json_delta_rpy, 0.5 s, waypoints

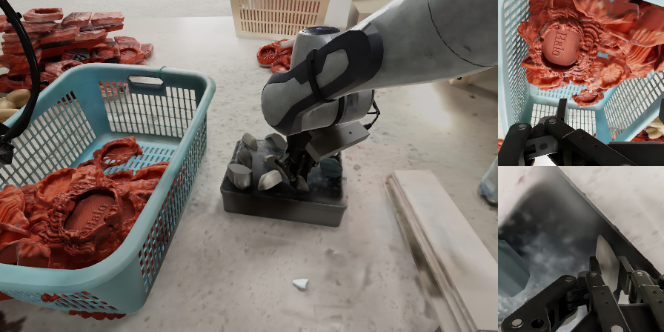R 566 -110 116, -2 0 -100, -52 86 1, 23. L 344 366 390, 47 1 -88, -2 100 0, 88. Camera -4 36 672, 75 -4 -66, -5 -100 0

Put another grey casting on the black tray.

{"right": {"position": {"x": 6.2, "y": -1.9, "z": -15.9}, "rotation": {"roll": -0.4, "pitch": -1.4, "yaw": -1.2}, "grip": 0.00}}
